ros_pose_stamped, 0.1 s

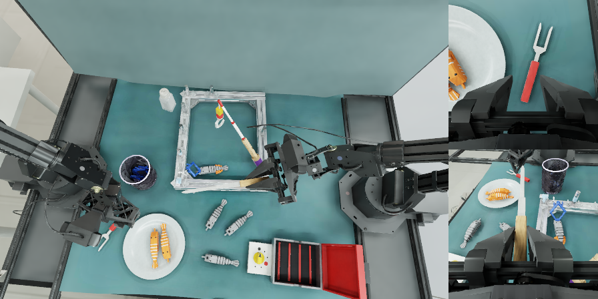R -15 -77 168, -26 89 -37, 96 25 -7, 15. L -133 295 60, -37 15 -92, 24 97 6, 39. Camera -175 -21 802, 36 2 -93, 7 -100 1
right_pose: {position: {x: -0.0155, y: -0.0773, z: 0.1684}, orientation: {x: -0.522, y: -0.642, z: -0.318, w: 0.463}}
right_gripper: {position: 0.0150}
left_pose: {position: {x: -0.1329, y: 0.2952, z: 0.0601}, orientation: {x: -0.112, y: -0.973, z: -0.054, w: 0.194}}
left_gripper: {position: 0.0394}

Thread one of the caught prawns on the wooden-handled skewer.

right_pose: {position: {x: 0.0178, y: -0.0921, z: 0.1817}, orientation: {x: -0.535, y: -0.641, z: -0.329, w: 0.442}}
right_gripper: {position: 0.0000}
left_pose: {position: {x: -0.1326, y: 0.2811, z: 0.0591}, orientation: {x: -0.042, y: -0.978, z: -0.054, w: 0.195}}
left_gripper: {position: 0.0399}
